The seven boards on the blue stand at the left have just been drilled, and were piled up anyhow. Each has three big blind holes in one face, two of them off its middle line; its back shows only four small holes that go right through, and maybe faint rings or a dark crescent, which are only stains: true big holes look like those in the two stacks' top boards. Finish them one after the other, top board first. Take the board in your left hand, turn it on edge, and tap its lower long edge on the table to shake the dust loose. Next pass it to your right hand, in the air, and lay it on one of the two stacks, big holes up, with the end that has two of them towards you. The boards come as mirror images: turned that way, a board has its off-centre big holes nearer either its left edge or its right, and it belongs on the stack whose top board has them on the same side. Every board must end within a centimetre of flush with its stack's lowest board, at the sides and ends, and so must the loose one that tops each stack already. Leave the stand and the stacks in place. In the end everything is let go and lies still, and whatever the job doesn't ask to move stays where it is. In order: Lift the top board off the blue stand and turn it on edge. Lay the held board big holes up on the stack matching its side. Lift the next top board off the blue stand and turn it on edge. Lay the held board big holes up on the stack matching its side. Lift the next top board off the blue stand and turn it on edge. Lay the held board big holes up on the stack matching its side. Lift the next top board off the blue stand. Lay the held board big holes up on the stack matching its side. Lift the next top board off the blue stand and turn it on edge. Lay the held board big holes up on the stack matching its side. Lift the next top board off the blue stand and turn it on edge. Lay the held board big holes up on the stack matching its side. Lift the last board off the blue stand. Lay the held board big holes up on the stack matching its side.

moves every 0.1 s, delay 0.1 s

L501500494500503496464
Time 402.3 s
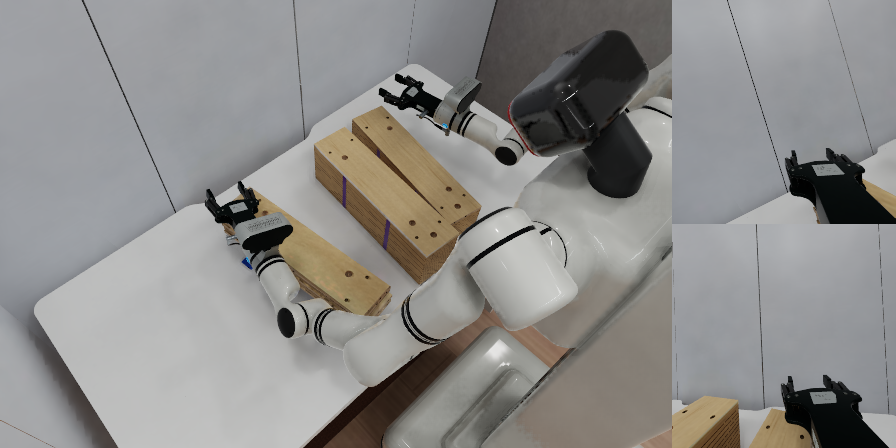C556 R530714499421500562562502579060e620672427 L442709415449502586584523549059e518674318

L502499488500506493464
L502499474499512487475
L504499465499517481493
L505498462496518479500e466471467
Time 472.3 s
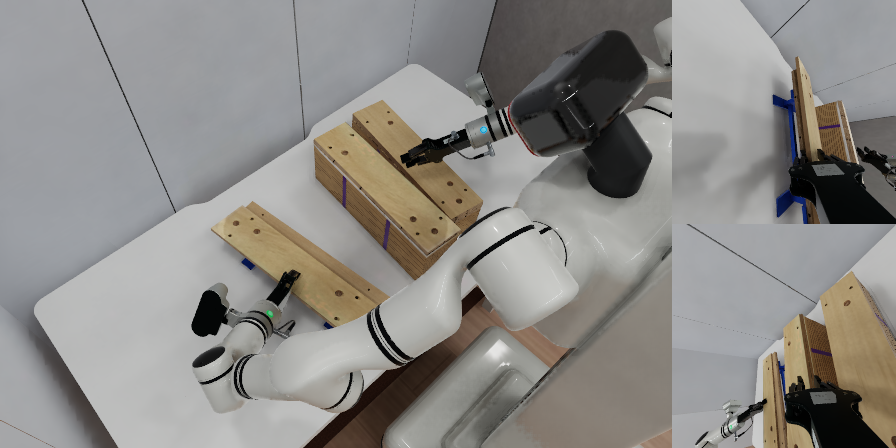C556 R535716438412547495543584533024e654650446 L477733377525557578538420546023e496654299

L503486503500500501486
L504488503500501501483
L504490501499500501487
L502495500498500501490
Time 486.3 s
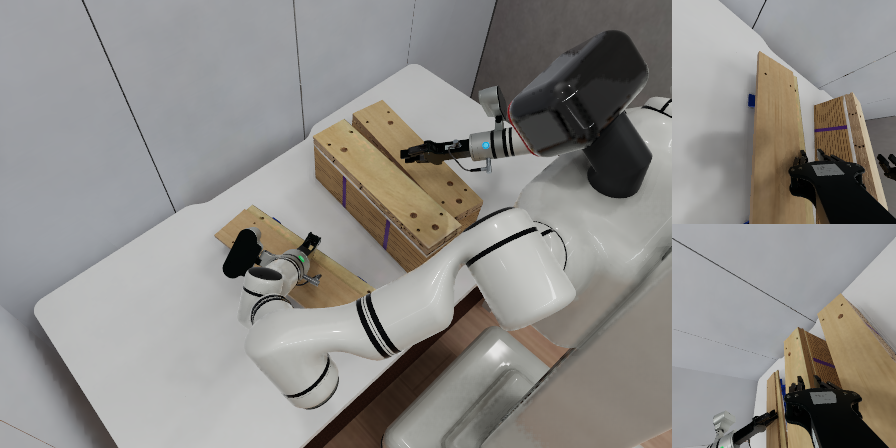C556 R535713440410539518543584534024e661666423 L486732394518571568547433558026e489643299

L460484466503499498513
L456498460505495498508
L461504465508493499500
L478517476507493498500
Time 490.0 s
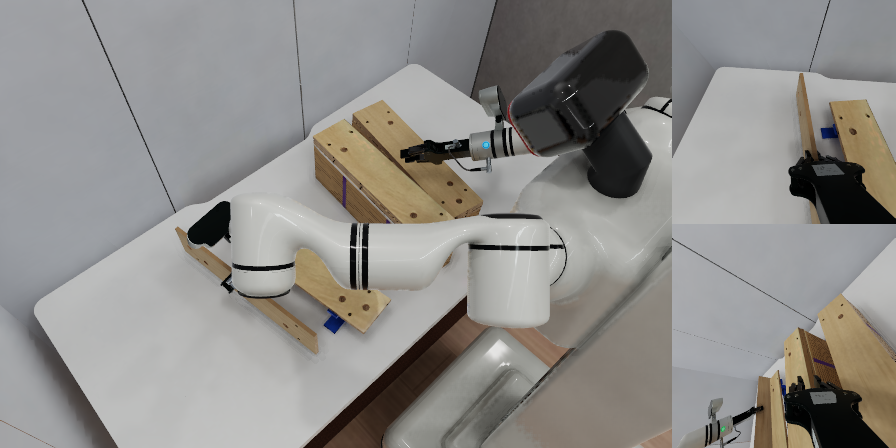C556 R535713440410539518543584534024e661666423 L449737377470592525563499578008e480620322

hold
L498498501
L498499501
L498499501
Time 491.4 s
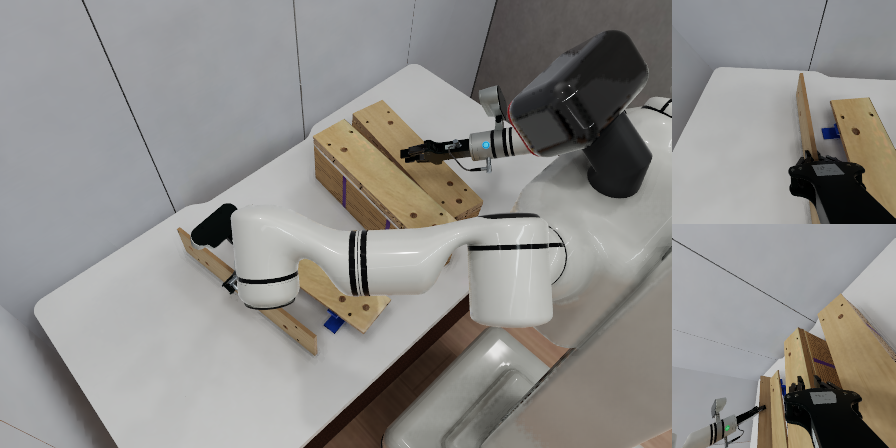C556 R535713440410539518543584534024e661666423 L449739378469592525563500577008e480625321

L502506496
L501502500
L501503500e502511492
L500500500
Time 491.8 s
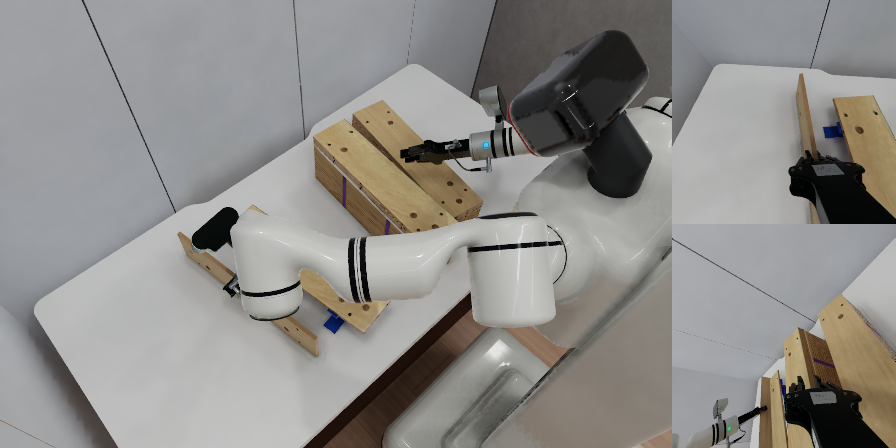C556 R535713440410539518543584534024e661666423 L449740378469592525563500578008e481628319

L500500500500500500492
hold
hold
hold
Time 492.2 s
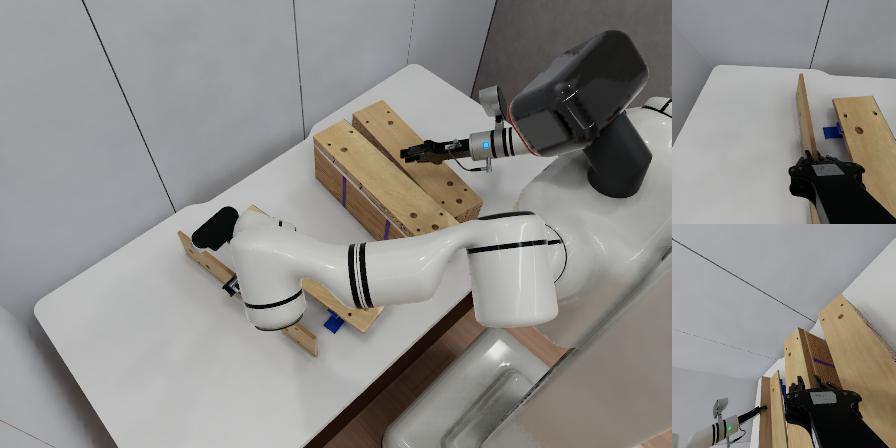C556 R535713440410539518543584533024e661666423 L449740378469592525563500578008e481630318

hold
R501495500497500499512 L501490501501501500492
R502491500494500499512 L501481501
R502481500489498497508 L498461499503502500492
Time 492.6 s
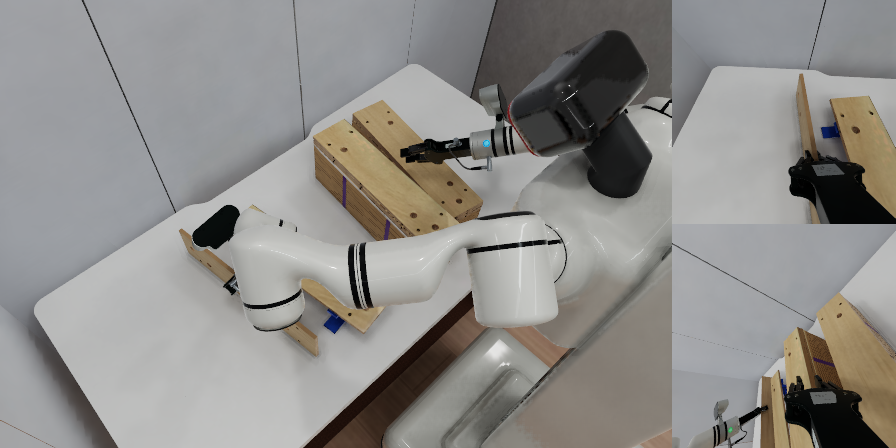C556 R535712440410540517543585530031e661663427 L449738378469592526564500577008e481627316

R503475499483498495500 L498446499504504501492e498464474
R502468501481497494500 L496435499505505502492e502458470
R502469501479496494500 L498434497505504501492
R501470502479496494500 L502434498507506501492
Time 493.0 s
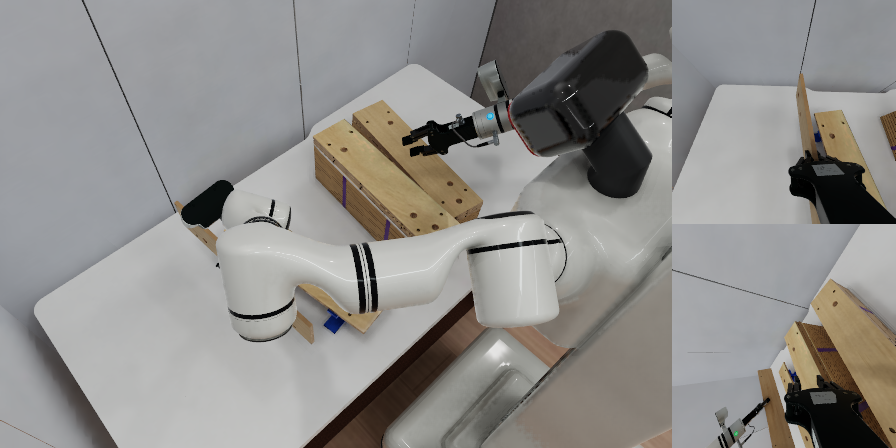C556 R536702438412548502548588504035e658646445 L450717379471590533569496572008e481614308

R500472503479497494500 L506433502509509501492
R498473504479498494500 L516437507513513501492
R496471505479497494500 L523440510517515501492
R494469505479497495500e454437505 L533450513521518500492
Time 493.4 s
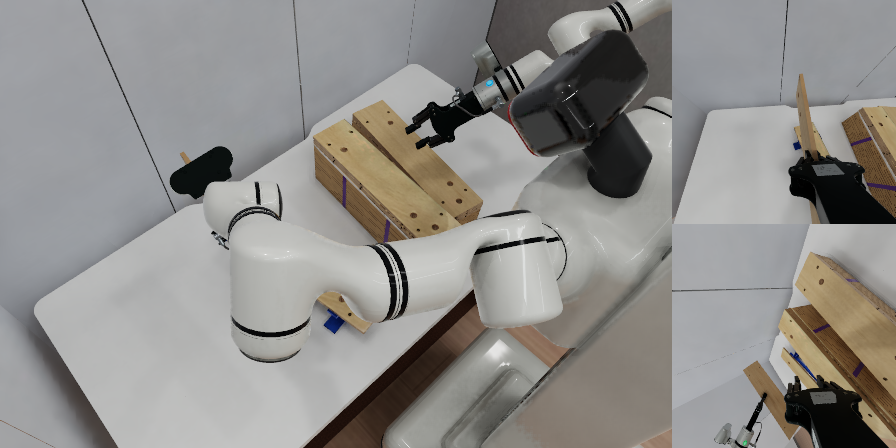C556 R538694435418554480557578474035e647618458 L456691383478583552582487556008e487599295

R491466504479497497500 L537460513522519499492
R493470499478496497500 L542471513523520498492
R497475498478496496500 L545479515523520496492
R498477497477496495500 L545482516523521496492
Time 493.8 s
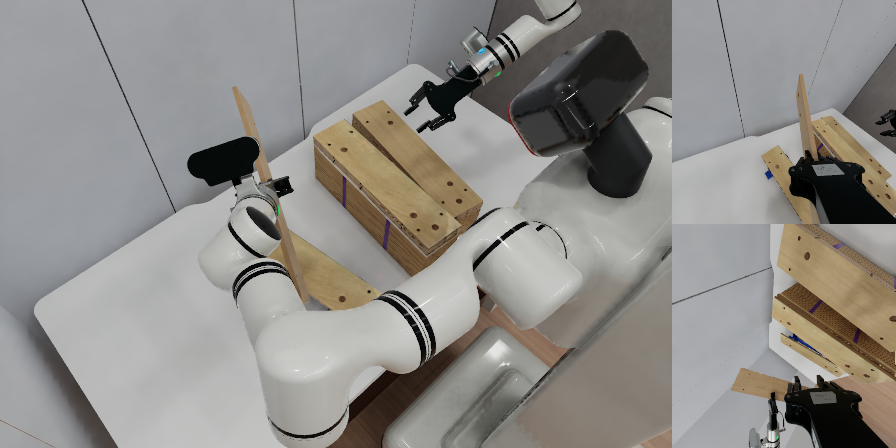C556 R536682436423549460563559450035e635604459 L472674391498562579596479519008e494608280

R498477496476497495500 L545478521524522497492
R498478497476497495500 L546476523524522496492
R498478496476497495500 L547474524524524497492
R496479493476497495500 L546473525525525498492
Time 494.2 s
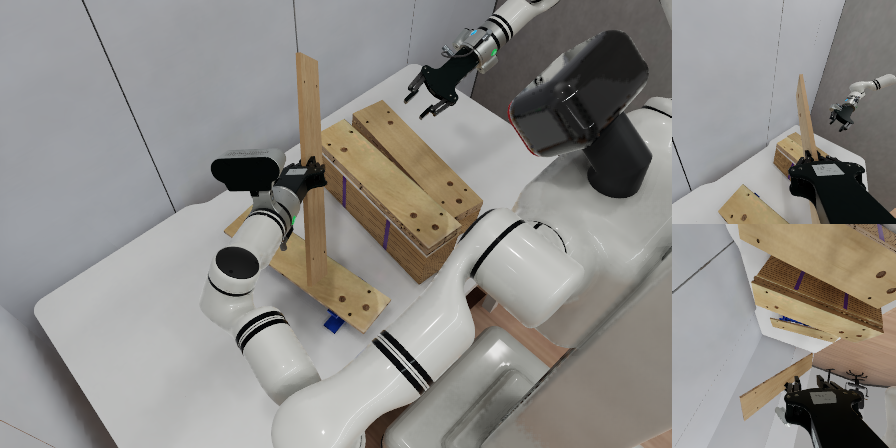C556 R535672434428537442569533435035e629609460 L490666398527534590595478479008e496635281

R494478490475497495500 L546473526525525498492
R483480480479498495500e485524499 L545474525523524498492
R473482470483498496500e486519498 L544474524522523498492
R472489468491499499500 L533480518517518498492
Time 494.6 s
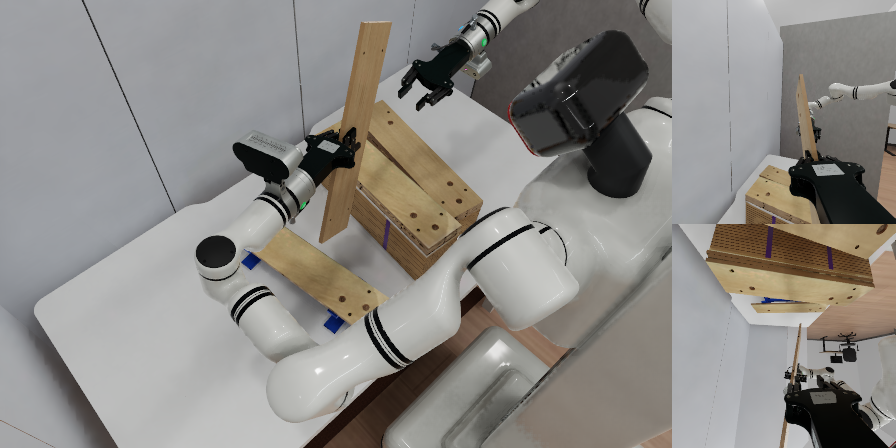C556 R530663428431521430572504431035e622617460 L508657408557506582582492443008e494650299

R473496469497499500500 L524485513512513498492
R480496477 L511491506506506499492e496499517
R486497484 L505495502e497497504
R493499493500500500465e503509500
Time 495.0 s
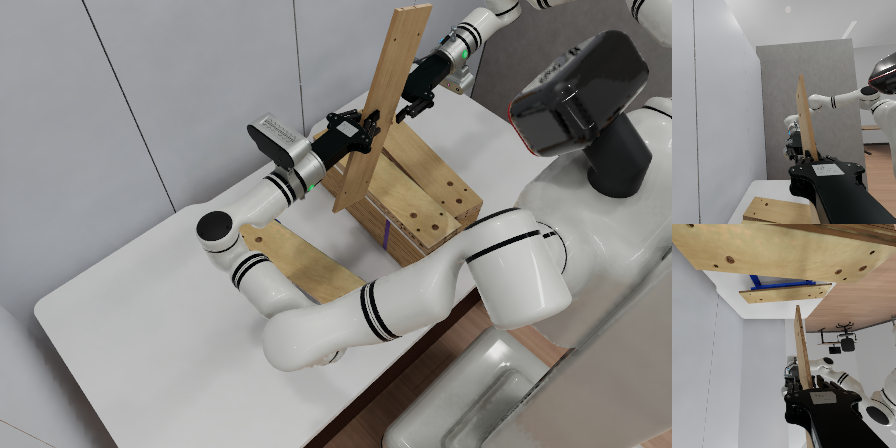C556 R521661418432517429572500431035e618619459 L516653412569495572572500431008e492653312

R497498497500499500465e506511501
R501503501501500499477 L500498500
R500503502501501500493 L500498500
R501503501501500500492 L501498500
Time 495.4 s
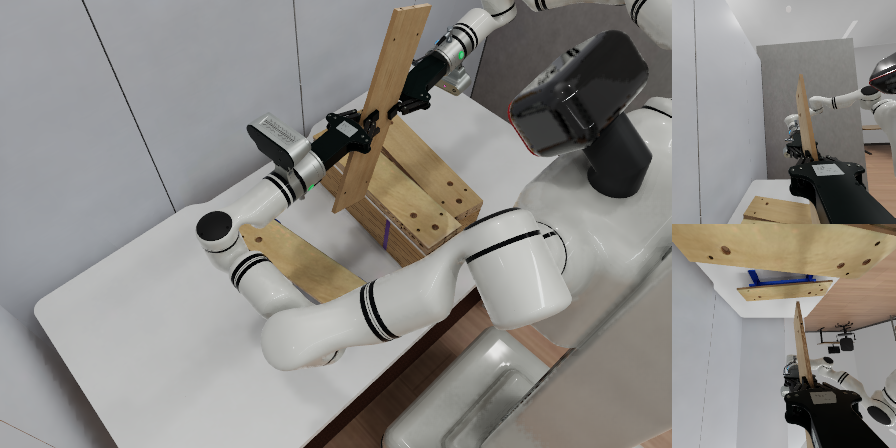C556 R520660416433517428573500432008e618622459 L515653412569495572573500431008e492653312

R501502501501500499492 L500497500
R500502501 L500497500
R500503501 L500498500
R500503501
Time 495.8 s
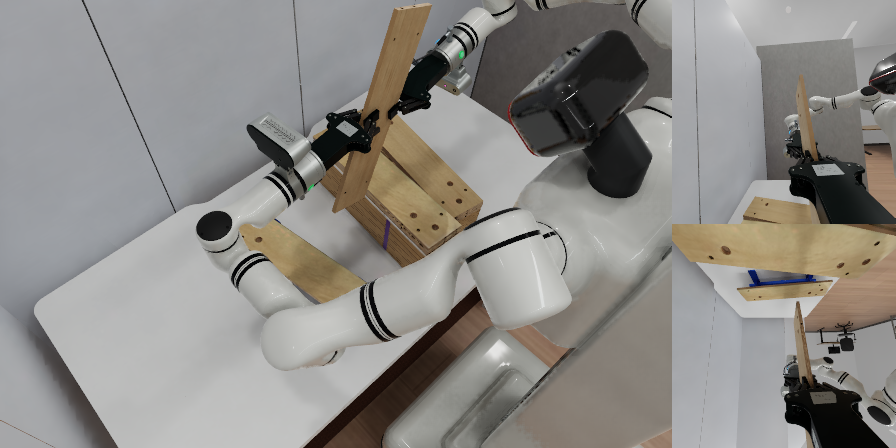C556 R520660417433517428573500432008e619621459 L515652412569495572573500431008e492653312

R500503501
R501503501 L500499499500500500516
R501503501 L500499499500500500516
R507505508501500501492 L494498493499500500530
R512501514501500502492 L487500488498500501520
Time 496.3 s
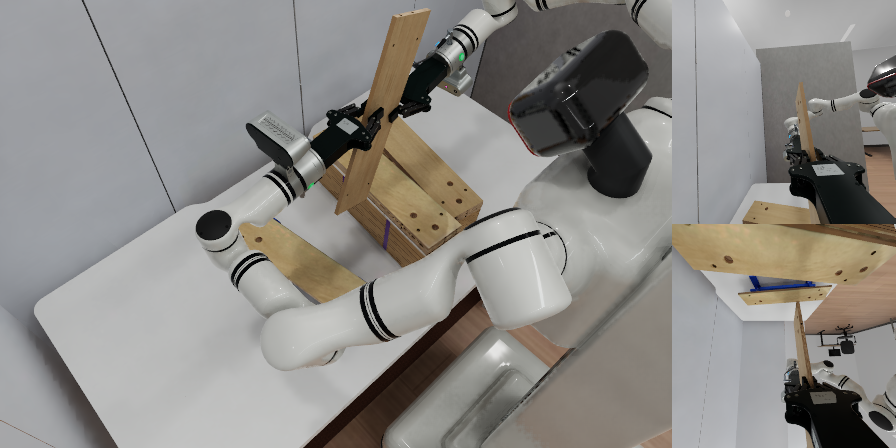C556 R521662417433519428573501432008e620621460 L515651411569493572572500431024e492652311

R520510527513501505492 L472502475495496498512
R527514535525502509492e534488504 L461506466491493495500
R526514538531503511492e542482503 L458528466483486491500
R525513536533503511492 L461544472478482487500
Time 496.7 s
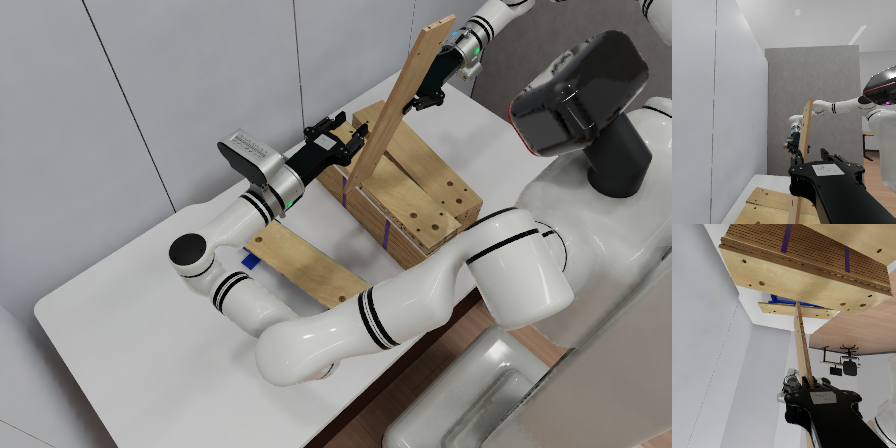C556 R529668428430530435571525434008e628619460 L505651401564496577576490436039e491649304

R523512534533503511492 L466556475475481485500
R523512534533503511492 L469558478474481485500
R524513534533503511492 L471559479474480486500
R525513533532503510492 L471559478475480486500
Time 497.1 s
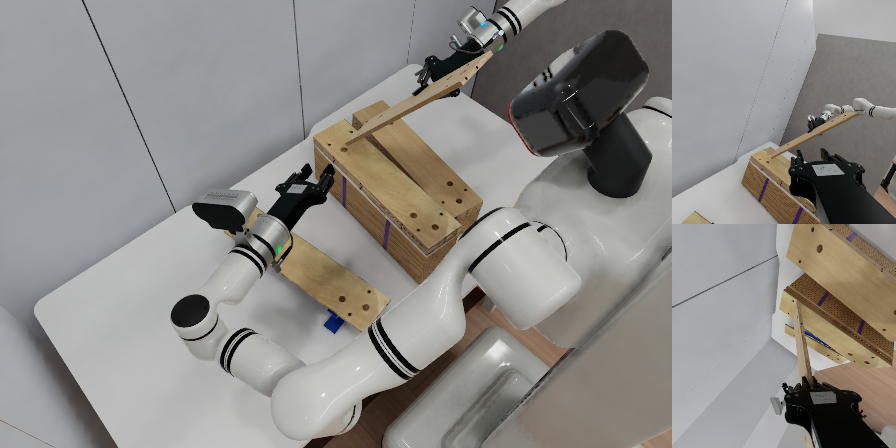C556 R538674442422544456561565455008e644612459 L491671393543512589583455466039e496648290

R525514533532503510492 L471559477475481485500
R524514532532503511492 L471559477474481485500
R523526530531504510492 L471557478474481486500
R522537528530504510492 L471557477475482487500
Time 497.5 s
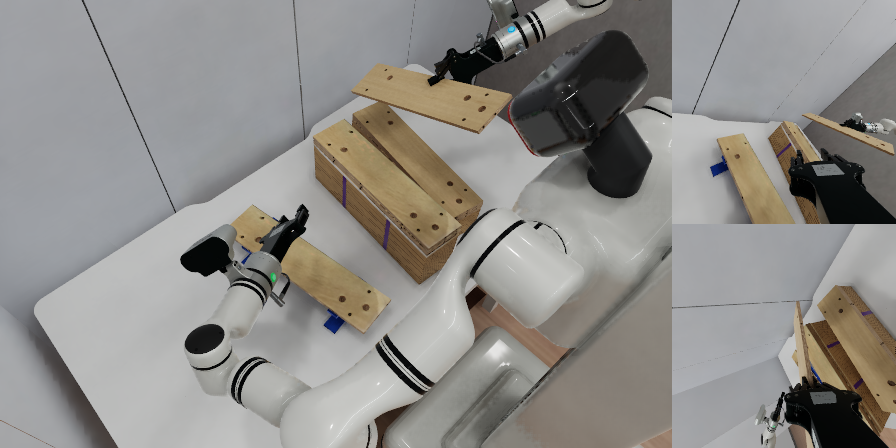C556 R546679457413546482548588494008e659616453 L479693385523537590572432509039e499644282

R513554515520503508492 L473559479476482487500
R504565505511503506492 L475561482476483487500
R496567497506502504492e489563483 L490559494482488491500
R492562494503501504492e481556483 L502557505487492495500
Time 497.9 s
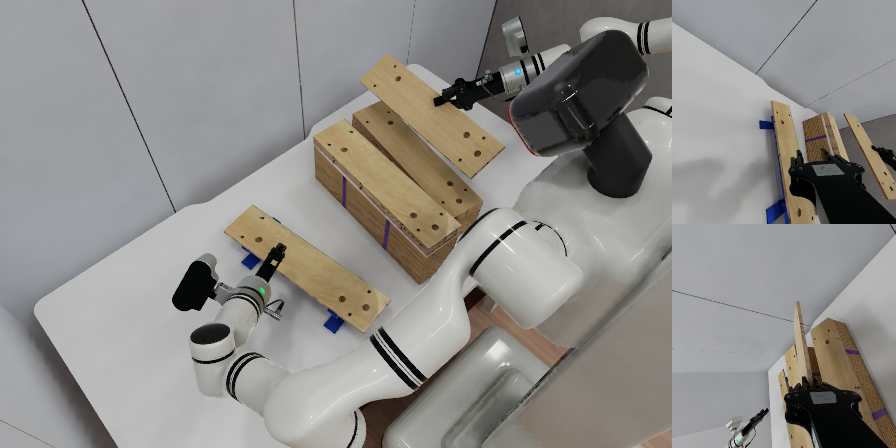C556 R552702464409541498540589522008e666638445 L470716378512561579550428548039e496641284

R492545495501501503492 L513543510494496497500
R492530495500501503492 L513528510
R494511497 L507515505e499506507
R496502497 L503507501e497500504
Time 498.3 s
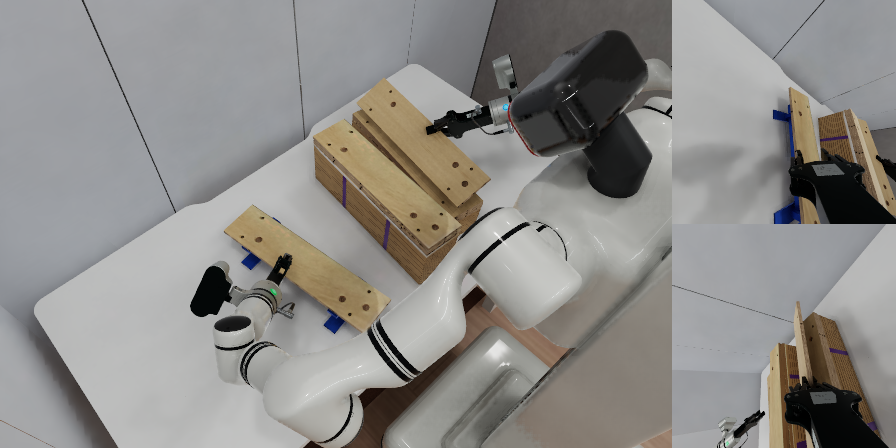C556 R550720463408539500538589524008e660653440 L473730381510566575545430556039e495645289

R497496499 L498502498
R498496500 L498503497
R498496500 L499503497
R498496500 L499503497
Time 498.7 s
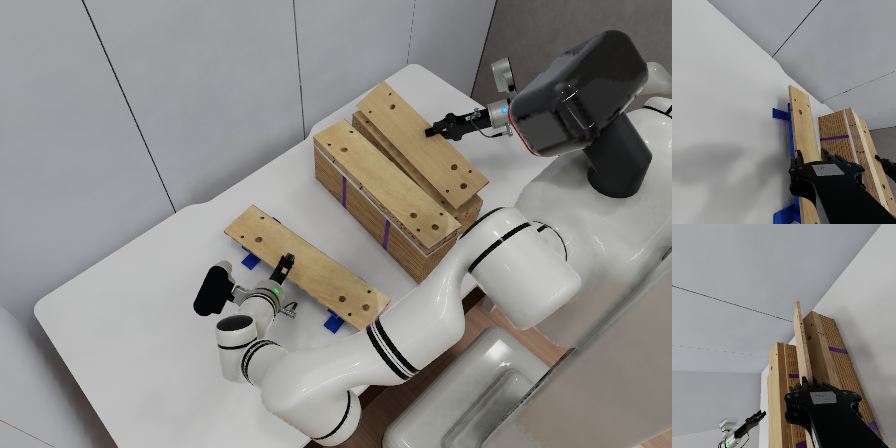C556 R550720462408539500538590524008e660654439 L473731382510566574545430556039e495645290

R499497499 L500502498
R499498500 L500502498
hold
hold
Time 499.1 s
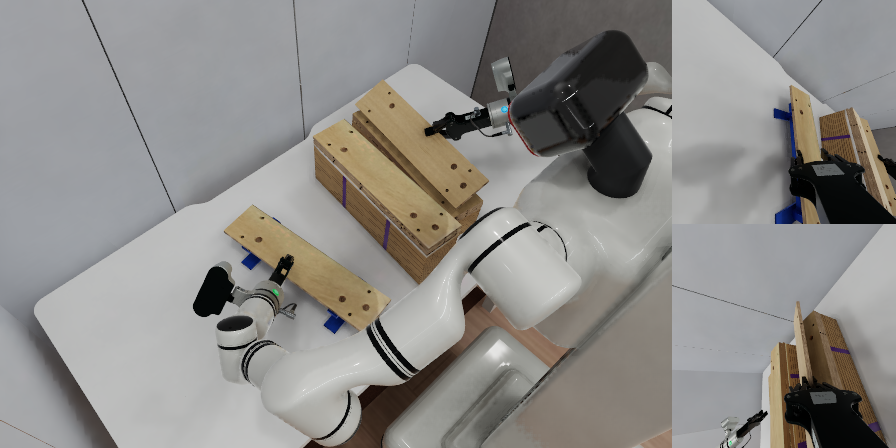C556 R549719462408538500537590524008e660654439 L473731381510566574545430556039e495645290

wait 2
R501506494501500500507
R501512488
R503511490500500499514
R502505496501500497508
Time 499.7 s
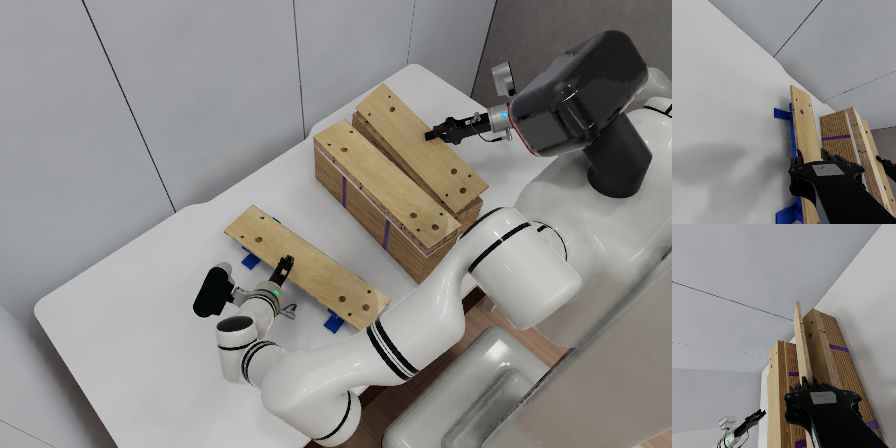C556 R550722460407538500537590525010e660655438 L473731381510566574545431556039e495645290

R506505501503500494512
R511508503505500492506
R517511509504500494505
R521512512503500496500
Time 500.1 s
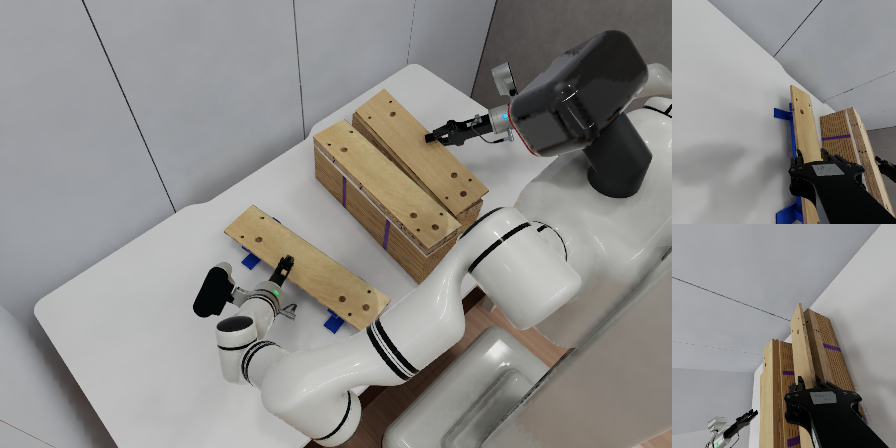C556 R552724461410544502543586528023e662653438 L473731381510566574545431556039e495645290

R520511512502500497500
R515505509
R508503505
R505503502
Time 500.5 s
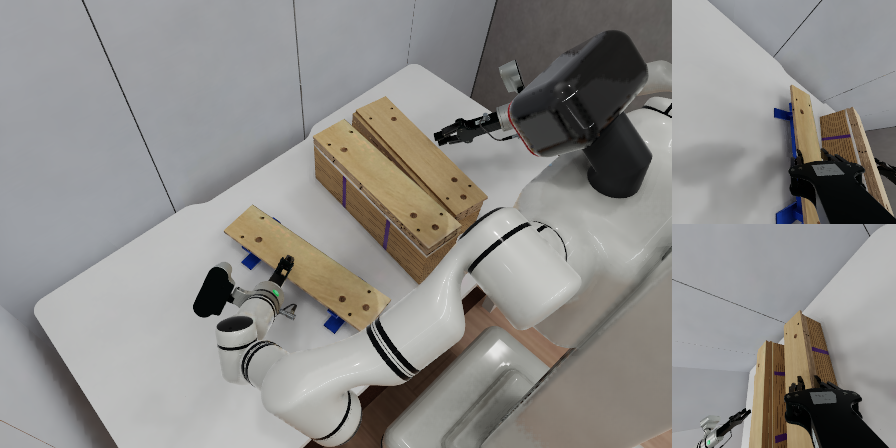C556 R558726464411546503545584530024e663652439 L473731381510566574545431556039e495645290

R503502500
R502502500
R502502500
R502502500
R502502500
R501502500
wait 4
R491499500
R481498500
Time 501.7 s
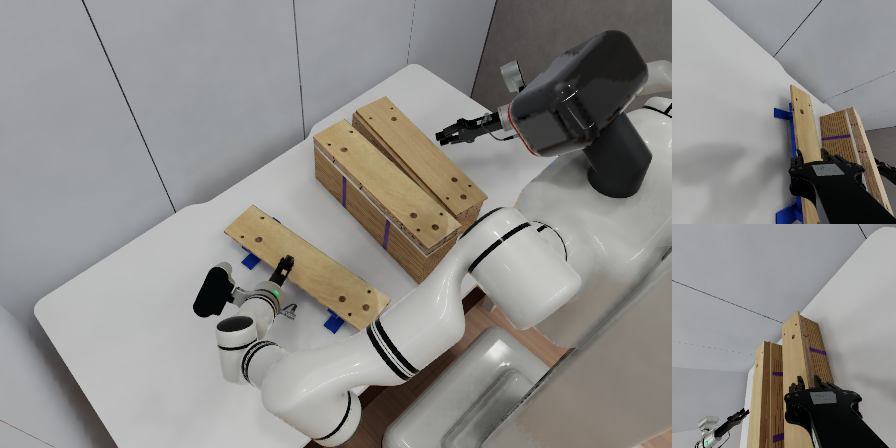C556 R558727465412547503546584530024e663652439 L473731381510566574545431556039e495645290

R479496496
R484497493
R492499495 L502507499501504493500
R495498497 L504515498502508487500
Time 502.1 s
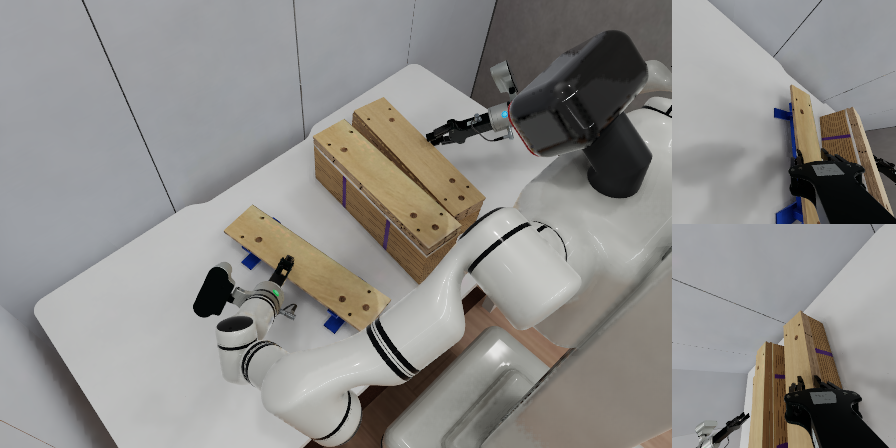C556 R553727464412547503546584530024e660653440 L473732381512566574545430556039e495647292

R503497502 L506520507503505490500
R508495505 L510522517504501495500
R510493508 L514514520504499497500
R510492508 L514503521503499498500
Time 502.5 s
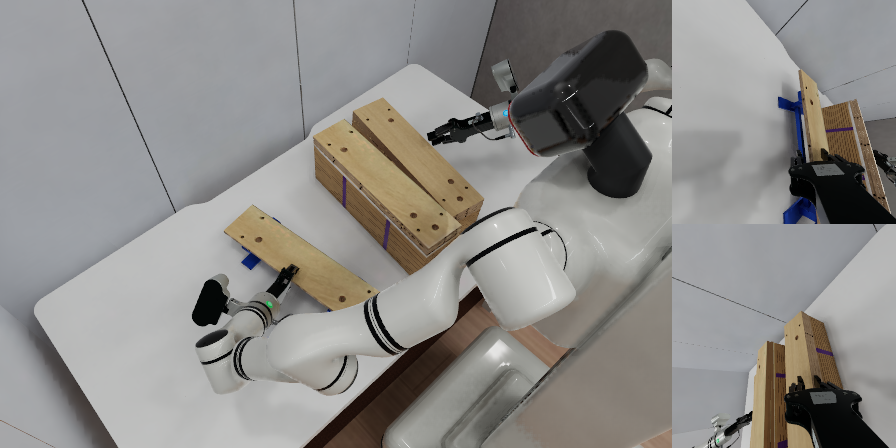C556 R554725465412547502545584530024e661652440 L476741382523562575540424551039e495655306

R505494504 L508498514
R502497502 L503499504
R499498500
hold
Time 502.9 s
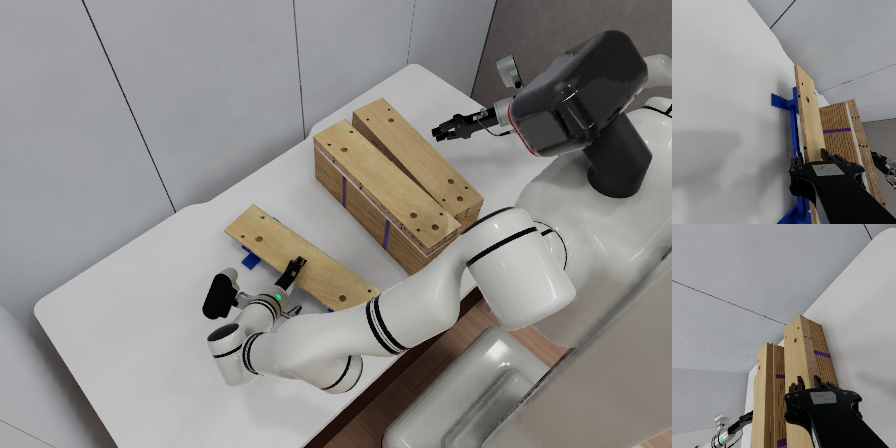C556 R556724466412547503545584530024e662650440 L479741387524560576539422549039e496656307

hold
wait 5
L499497501500500500490
L499494501500500500490
L499489501500500500481
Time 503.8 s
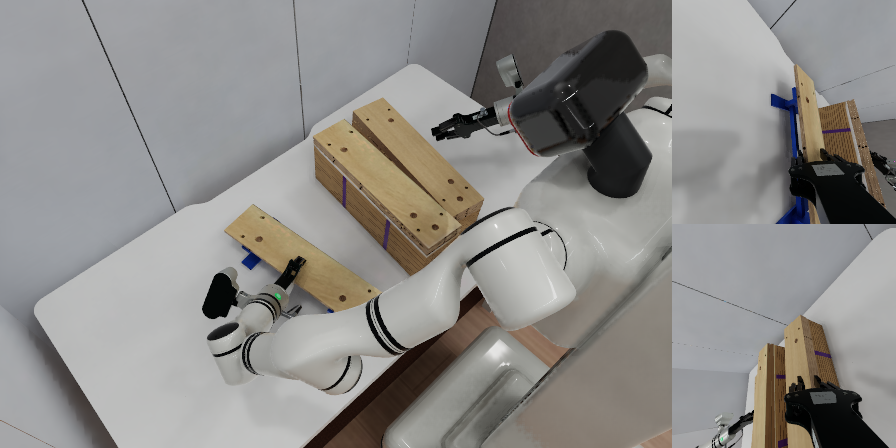C556 R556724466412547503545584530024e662650441 L479740387523560576539422549034e496656306

L500485501500500500486
L501483503501500501481
L502485503500500501486
L504487504500500500483
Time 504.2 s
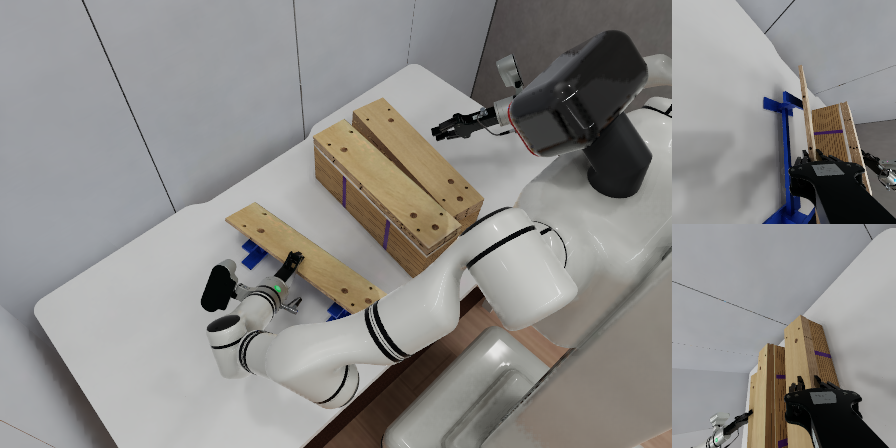C556 R556724466412547503545584530024e662650441 L480734388523560577538422549015e494653301

L504489504499501501486
L502494501499500501490
L500497500499500501492
L489491498494500505492
